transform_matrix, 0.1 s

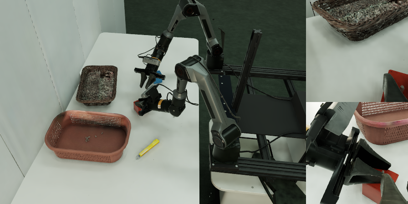R 347 -46 118, 29 87 -40, 95 -32 -2, 22. L 366 14 60, 82 -45 -36, -49 -87 -1, 23. Camera 215 966 968, 6 -73 -69, -100 -9 1
right matrix: 0.142 0.947 0.287 0.347 0.373 -0.320 0.871 -0.046 0.917 -0.016 -0.399 0.118; gripper: 0.022
left matrix: 0.308 -0.486 0.818 0.366 -0.186 -0.874 -0.449 0.014 0.933 -0.014 -0.359 0.060; gripper: 0.023

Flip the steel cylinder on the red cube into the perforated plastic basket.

right matrix: 0.142 0.947 0.287 0.347 0.374 -0.320 0.870 -0.046 0.916 -0.016 -0.400 0.118; gripper: 0.023
left gripper: 0.017
